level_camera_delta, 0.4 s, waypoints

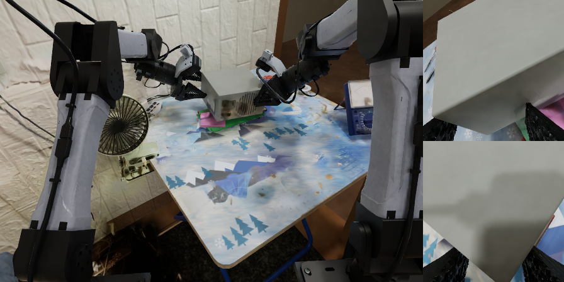R 129 386 637, -63 71 32, 53 10 84, 50. L -41 369 691, 86 48 16, -2 36 -93, 62. Camera 461, -2 64 76, 100 4 0

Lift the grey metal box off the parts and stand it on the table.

R479469496502497505501 L519471490502506495498
